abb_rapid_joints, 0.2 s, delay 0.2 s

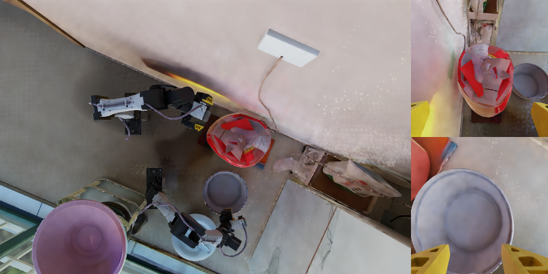R joints -33 130 78 -30 -29 -44, 343 -448 253, 45 25 -86, 4 -97 -26, 45. L joints 7 76 89 -53 25 19, 343 79 666, 63 -51 -59, -62 -78 1, 93. Camera 313 13 1997, 0 -2 -100, 96 -27 1
T_ROB_R: MoveAbsJ [-32.8,129.9,77.8,-30.2,-29.4,-44.2], vmax, fine, tool0;
T_ROB_R: g_MoveTo 44.5;
T_ROB_L: MoveAbsJ [6.6,76.4,88.7,-52.6,24.5,18.7], vmax, fine, tool0;
T_ROB_L: g_MoveTo 93.3;

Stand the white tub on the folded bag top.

T_ROB_R: MoveAbsJ [-31.3,131.1,81.8,-31.6,-29.9,-46.8], vmax, fine, tool0;
T_ROB_R: g_MoveTo 43.7;
T_ROB_L: g_MoveTo 93.6;
